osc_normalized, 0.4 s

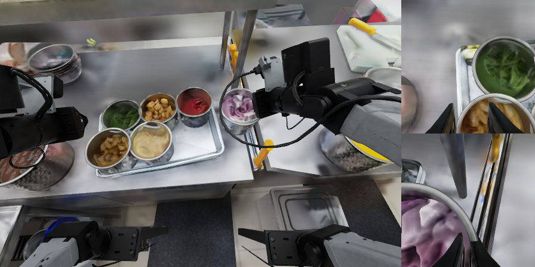R 371 -150 169, 62 23 -75, 36 -93 1, 9. L 267 314 208, 64 13 -76, 21 -98 0, 32. Camera 56 0 551, 47 2 -88, 2 -100 -1

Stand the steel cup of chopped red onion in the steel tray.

[-0.238, 0.407, -0.024, -0.006, 0.020, 0.011, 1.00, 0.000, 0.000, 0.000, 0.000, 0.000, 0.000, 0.35]
